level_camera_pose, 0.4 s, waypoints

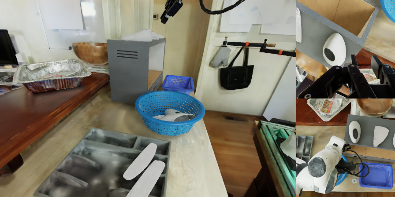R 64 -36 673, -47 82 32, 5 38 -92, 27. Camera 401, 2 44 90, 100 -4 0
R516491418453582532505538408027

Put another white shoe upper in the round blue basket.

R499489440455580539487538408027
